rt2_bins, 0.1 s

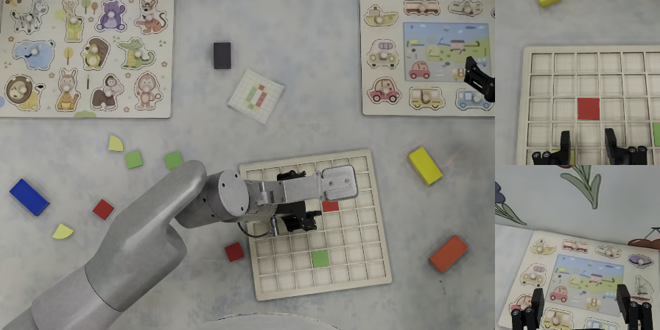R 463 -322 202, 80 23 -55, 27 -96 -1, 71. L 276 -75 53, 13 -57 -81, -98 -22 0, 33. Camera 146 19 1019, 19 1 -98, 4 -100 0

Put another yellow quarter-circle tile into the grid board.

0 128 128 128 128 128 128 0 125 152 127 128 129 136 135
